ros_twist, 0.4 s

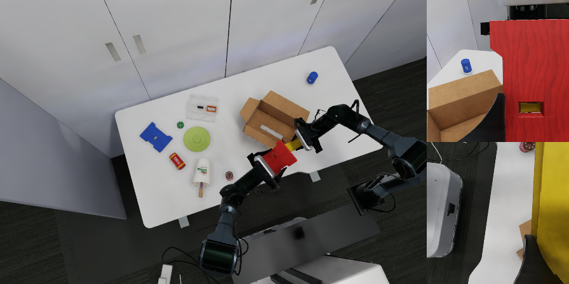R 257 -91 290, -8 49 -87, 99 17 0, 33. L 215 26 352, 34 -90 -26, -94 -33 -10, 77. Camera 48 321 1455, 26 -9 -96, -32 -95 0

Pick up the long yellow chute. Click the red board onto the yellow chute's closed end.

right_twist: {linear: {x: -0.009, y: 0.007, z: 0.004}, angular: {x: 0.02, y: 0.02, z: 0.04}}
right_gripper: {position: 0.000}
left_twist: {linear: {x: 0.003, y: -0.012, z: -0.015}, angular: {x: 0.02, y: 0.02, z: -0.01}}
left_gripper: {position: 0.036}
